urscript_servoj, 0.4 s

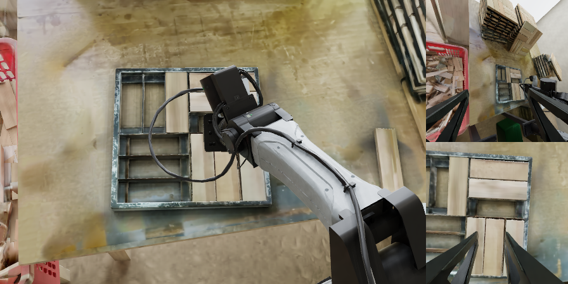R joints 26 93 59 -33 9 21, 341 -96 85, 42 2 -91, 6 -100 0, 44. L joints 41 78 97 -82 46 16, 279 309 353, 70 -35 -62, 1 -87 50, 98. Camera -2 4 852, 38 -9 -92, -3 -100 8
servoj([0.4468, 1.6222, 1.0343, -0.5782, 0.1632, 0.3582]) # right
rq_move(140) # right
servoj([0.7112, 1.3630, 1.6938, -1.4361, 0.8067, 0.2797]) # left
rq_move(0) # left

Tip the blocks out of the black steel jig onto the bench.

servoj([0.5909, 1.7227, 1.1535, -0.4854, 0.3140, 0.5006]) # right
rq_move(142) # right
servoj([0.7112, 1.3630, 1.6929, -1.4358, 0.8095, 0.2813]) # left
